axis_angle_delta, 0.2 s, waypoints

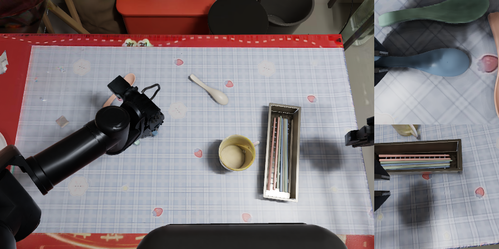R 335 -381 189, 3 26 -97, -14 -96 -26, 15. L 409 145 25, 0 0 -100, 69 -72 0, 17. Camera 156 33 908, 29 0 -96, 1 -100 0

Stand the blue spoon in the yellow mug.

right position: 0.0 0.0 0.0; rotation: -0.53 -0.07 0.85 0.1; gripper: 1.6
left position: 0.2 -0.1 3.7; rotation: -0.78 -0.62 0.03 0.4; gripper: 0.0
